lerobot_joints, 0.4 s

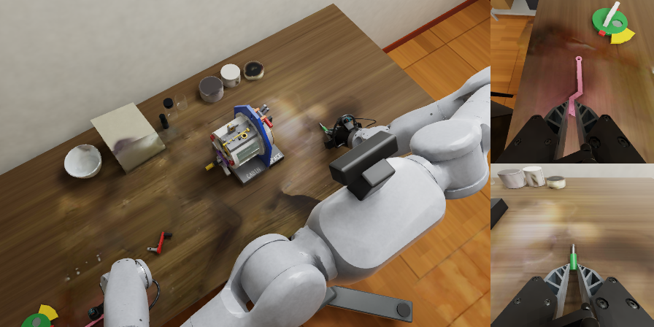R joints -47 -15 -20 -110 84 -21 -38, 332 -307 16, 71 -3 -71, -3 -100 0, 10. L joints -58 8 103 -96 -152 -27 52, 212 567 17, 0 46 -89, 100 3 1, 8. Camera -34 286 1134, 35 -23 -91, -56 -83 0
{"right_j1.pos": -46.5, "right_j2.pos": -15.4, "right_j3.pos": -19.6, "right_j4.pos": -110.5, "right_j5.pos": 83.6, "right_j6.pos": -20.5, "right_j7.pos": -37.7, "right_grip.pos": 12, "left_j1.pos": -57.7, "left_j2.pos": 8.2, "left_j3.pos": 103.1, "left_j4.pos": -96.1, "left_j5.pos": -151.5, "left_j6.pos": -27.1, "left_j7.pos": 51.6, "left_grip.pos": 10}

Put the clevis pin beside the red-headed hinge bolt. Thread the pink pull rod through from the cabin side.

{"right_j1.pos": -45.7, "right_j2.pos": -13.7, "right_j3.pos": -19.1, "right_j4.pos": -112.6, "right_j5.pos": 83.3, "right_j6.pos": -19.5, "right_j7.pos": -38.3, "right_grip.pos": 0, "left_j1.pos": -52.9, "left_j2.pos": 3.3, "left_j3.pos": 100.7, "left_j4.pos": -97.8, "left_j5.pos": -157.0, "left_j6.pos": -28.7, "left_j7.pos": 48.6, "left_grip.pos": 0}
